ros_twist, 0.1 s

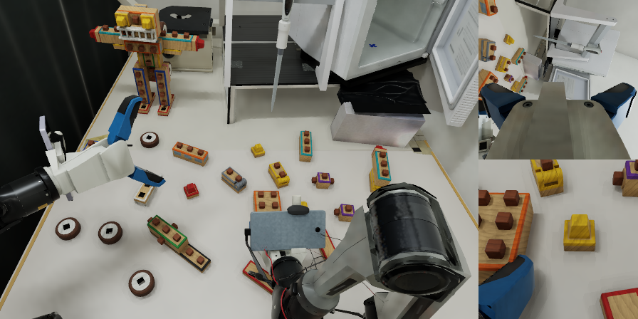R 266 -131 18, 87 2 -49, 2 -100 -2, 59. L 313 109 252, 69 -72 -10, 29 15 94, 90. Camera -136 -16 705, 66 -5 -75, -3 -100 5

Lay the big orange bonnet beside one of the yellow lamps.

right_twist: {linear: {x: 0.001, y: -0.002, z: 0.004}, angular: {x: 0.00, y: 0.00, z: 0.00}}
right_gripper: {position: 0.026}
left_twist: {linear: {x: 0.000, y: 0.000, z: 0.000}, angular: {x: 0.00, y: 0.00, z: 0.00}}
left_gripper: {position: 0.087}
